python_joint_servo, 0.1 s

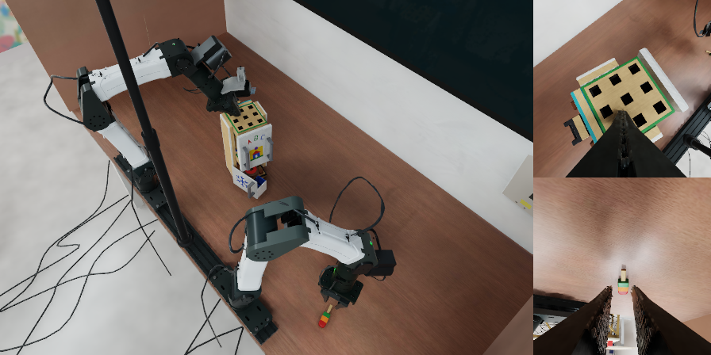R joints -36 99 58 -58 11 -53, 181 -421 49, -24 -7 -97, 31 -95 -1, 25. L joints -16 77 83 -65 15 23, 294 117 286, 41 -39 -82, -70 -72 -1, 0. Camera -168 -549 1070, 38 44 -81, 76 -65 0
right.servo_j([-0.625, 1.732, 1.008, -1.005, 0.190, -0.929])
right.gripper.move(0.025)
left.servo_j([-0.281, 1.342, 1.442, -1.134, 0.266, 0.407])
left.gripper.move(0.000)

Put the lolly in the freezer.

right.servo_j([-0.634, 1.744, 0.996, -0.980, 0.194, -0.940])
right.gripper.move(0.026)
left.servo_j([-0.275, 1.384, 1.408, -1.166, 0.244, 0.415])
